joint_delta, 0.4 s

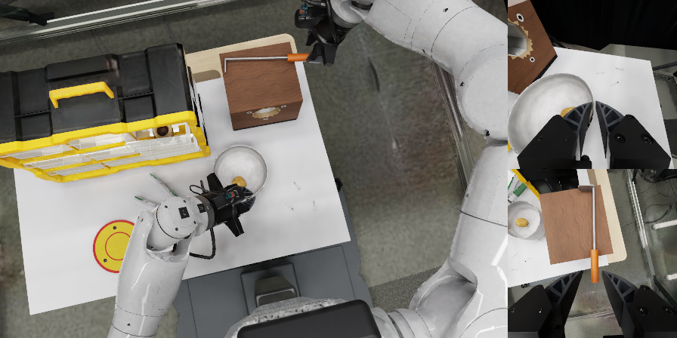R joints 19 -66 -57 -59 71 15 56, 550 -189 201, 6 26 -96, 98 -21 1, 35. L joints 102 -64 -70 -118 22 35 -61, 279 14 65, 17 -65 -74, -97 -26 0, 17. Camera 155 31 1025, 19 -4 -98, -21 -98 0

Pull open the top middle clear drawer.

R532563560296580547281501 L550555429417491503498501
